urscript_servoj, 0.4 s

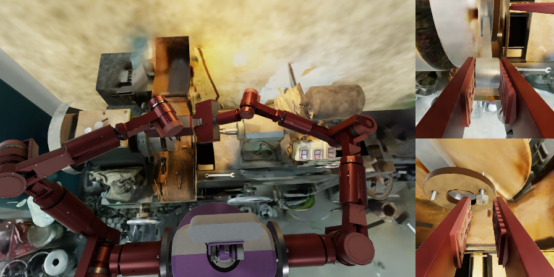R joints 3 75 15 -88 93 53 -27, 488 112 215, 16 76 -62, 97 1 26, 17. L joints -68 74 33 -101 -144 76 -61, 416 156 274, 9 0 -100, 0 -100 0, 16. Camera 62 32 1105, 38 -1 -92, -5 -100 -1
servoj([0.0551, 1.3042, 0.2667, -1.5320, 1.6241, 0.9309, -0.4674]) # right
rq_move(208) # right
servoj([-1.1935, 1.2916, 0.5692, -1.7562, -2.5068, 1.3224, -1.0561]) # left
rq_move(210) # left

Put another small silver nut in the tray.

servoj([0.0359, 1.3207, 0.2669, -1.5150, 1.6205, 0.9158, -0.4833]) # right
rq_move(210) # right
rq_move(255) # left
